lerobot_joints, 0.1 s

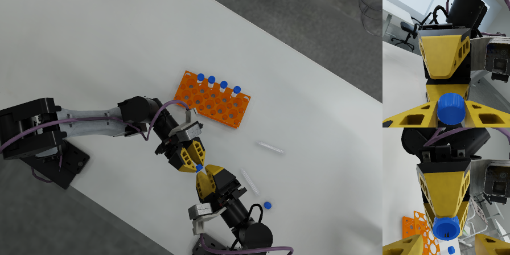R joints 23 41 23 10 -46 -63, 194 -102 243, 36 93 -11, 55 -12 83, 41. L joints -43 103 47 72 65 -46, 197 -73 242, -31 -94 11, -78 32 54, 20. Camera 211 -50 971, 8 5 -100, 55 -84 0
{"right_j1.pos": 22.7, "right_j2.pos": 41.0, "right_j3.pos": 22.5, "right_j4.pos": 9.6, "right_j5.pos": -45.8, "right_j6.pos": -63.0, "right_grip.pos": 43, "left_j1.pos": -42.6, "left_j2.pos": 103.4, "left_j3.pos": 46.9, "left_j4.pos": 71.5, "left_j5.pos": 65.2, "left_j6.pos": -46.3, "left_grip.pos": 21}

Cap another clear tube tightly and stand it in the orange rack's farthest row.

{"right_j1.pos": 15.7, "right_j2.pos": 37.9, "right_j3.pos": 24.7, "right_j4.pos": 0.0, "right_j5.pos": -52.0, "right_j6.pos": -60.8, "right_grip.pos": 46, "left_j1.pos": -41.2, "left_j2.pos": 102.0, "left_j3.pos": 46.0, "left_j4.pos": 67.6, "left_j5.pos": 66.3, "left_j6.pos": -50.6, "left_grip.pos": 8}
